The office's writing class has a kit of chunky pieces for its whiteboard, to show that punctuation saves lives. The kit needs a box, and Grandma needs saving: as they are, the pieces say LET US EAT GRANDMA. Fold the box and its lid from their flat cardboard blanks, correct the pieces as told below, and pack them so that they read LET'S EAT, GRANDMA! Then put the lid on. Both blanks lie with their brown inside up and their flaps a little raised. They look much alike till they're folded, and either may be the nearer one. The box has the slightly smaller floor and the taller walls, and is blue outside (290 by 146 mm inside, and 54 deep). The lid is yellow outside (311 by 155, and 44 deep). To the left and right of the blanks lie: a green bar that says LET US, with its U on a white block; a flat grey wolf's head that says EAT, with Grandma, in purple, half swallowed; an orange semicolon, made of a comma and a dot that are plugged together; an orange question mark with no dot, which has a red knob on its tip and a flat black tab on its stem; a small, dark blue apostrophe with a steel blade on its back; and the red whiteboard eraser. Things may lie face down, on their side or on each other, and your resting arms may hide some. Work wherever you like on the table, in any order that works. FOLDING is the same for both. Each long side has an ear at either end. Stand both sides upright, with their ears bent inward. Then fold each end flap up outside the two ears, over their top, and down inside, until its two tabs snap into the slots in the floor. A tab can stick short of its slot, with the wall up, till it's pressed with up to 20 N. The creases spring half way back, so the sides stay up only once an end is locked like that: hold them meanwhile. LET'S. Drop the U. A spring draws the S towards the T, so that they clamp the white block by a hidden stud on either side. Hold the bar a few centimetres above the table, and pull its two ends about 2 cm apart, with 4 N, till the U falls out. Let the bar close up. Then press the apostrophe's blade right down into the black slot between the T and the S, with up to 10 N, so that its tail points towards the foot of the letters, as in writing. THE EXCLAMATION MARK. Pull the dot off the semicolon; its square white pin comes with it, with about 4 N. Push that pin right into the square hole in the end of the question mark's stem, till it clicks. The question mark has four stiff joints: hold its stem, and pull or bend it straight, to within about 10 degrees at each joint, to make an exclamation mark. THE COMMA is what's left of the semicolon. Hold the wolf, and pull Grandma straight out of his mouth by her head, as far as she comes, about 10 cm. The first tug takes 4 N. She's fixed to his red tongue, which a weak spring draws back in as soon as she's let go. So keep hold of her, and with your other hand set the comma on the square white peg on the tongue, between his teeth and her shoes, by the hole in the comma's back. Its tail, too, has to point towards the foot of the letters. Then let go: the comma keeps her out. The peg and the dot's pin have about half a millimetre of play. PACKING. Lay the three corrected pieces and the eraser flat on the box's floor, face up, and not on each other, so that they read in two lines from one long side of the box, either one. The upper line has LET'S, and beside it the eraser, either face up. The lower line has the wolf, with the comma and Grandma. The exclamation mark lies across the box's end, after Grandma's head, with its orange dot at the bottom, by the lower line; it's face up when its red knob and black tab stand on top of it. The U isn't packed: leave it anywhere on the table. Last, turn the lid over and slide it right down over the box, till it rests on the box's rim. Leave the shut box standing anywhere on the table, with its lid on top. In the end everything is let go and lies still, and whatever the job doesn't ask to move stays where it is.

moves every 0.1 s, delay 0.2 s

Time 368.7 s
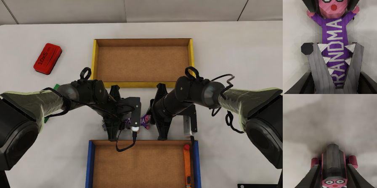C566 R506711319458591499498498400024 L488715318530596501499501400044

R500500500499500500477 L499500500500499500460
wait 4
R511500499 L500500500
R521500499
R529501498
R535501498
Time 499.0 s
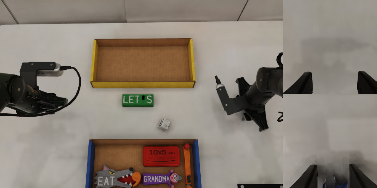C566 R578715323499600500474500596031 L435687320500599517600501499047

hold
hold
R500501498
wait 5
R500500500500500500470
R500500500500500500470
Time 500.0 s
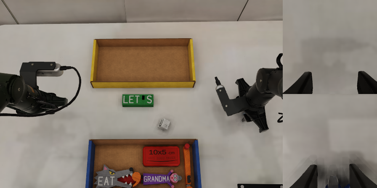C566 R578716322499600499474500596023 L435687320500599517600501499047

R500499500500500500484
R500500500500500500494
R500500500500500500494
R500500500500500500494
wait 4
R500500500500500500524
R500499500500500500524
R500500500500500500516
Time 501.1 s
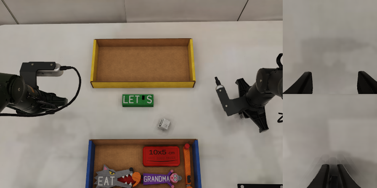C566 R578716322499600499474500596013 L435687320500599517600501499047

hold
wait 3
R500486500
R500472500
R500460501
R500454502
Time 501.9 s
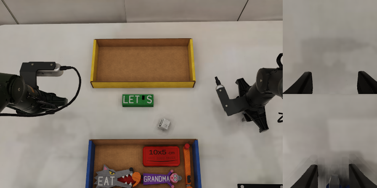C566 R578713322499600499474500596030 L435687320500599517600501499047

R500467502
R500480502
R500490502
R500493503
R500493503
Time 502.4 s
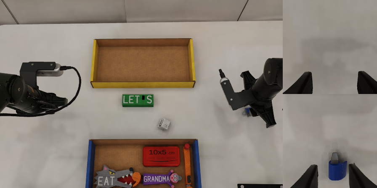C566 R579704322499600499474501596030 L435687320500599517600501499047

R500493503
R500493503
R500493503
R500493503
R500495503
R500497502
hold
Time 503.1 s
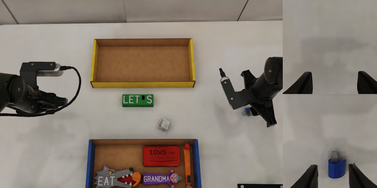C566 R579702322499600499474500596030 L435687320500599517600501499047

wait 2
R500510501500503500500
R500519501500505500500
R500523501500506500500
R500525499500504500500
R500523497
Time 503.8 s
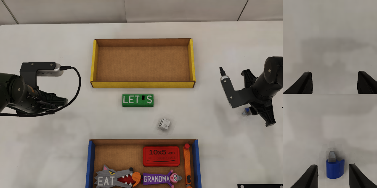C566 R579706323499600500478500597030 L435687320500599517600501499047

R500521497
R500519497
R500517497
R500516496
R500513496
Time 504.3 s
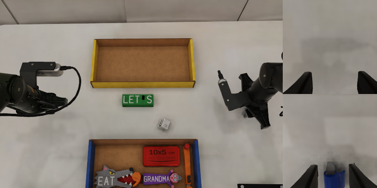C566 R578711323499600500478499598030 L435687320500599517600501499047

R500513496
R500514496
R500512496
R500509495
R500507495
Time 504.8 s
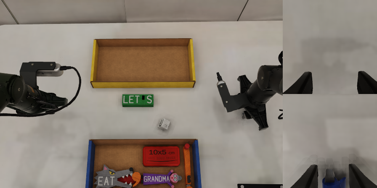C566 R578714324499600501478499598030 L435687320500599517600501499047

R500507495
R500506496
R500506496
R500506495
R500506496
R500506496
R500506496
R500506495
R500506496
R500505496
R500505497
R500505497
R500505497
R500504497
R500504497
R500504496
R500504497
R500504497
R500504497
R500504497
R500504497499500500470
R500504497499500500470
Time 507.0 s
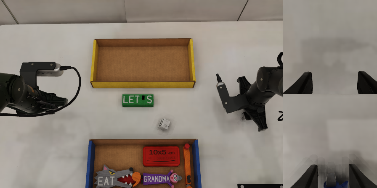C566 R578715323499600500478500598030 L435687320500599517600501499047

R500504497499500500485
R500504497499500500495
R500504497499500500495
R500504497499500500495
R500503497
R500503497
R500503498
R500503498
R500503498
R500503497
R500503497
R500503498
R500503498
R500503498
R500503498
R500503498
R500503498
R500503498499500500525
R500503498499500500525
R500502498500500500517
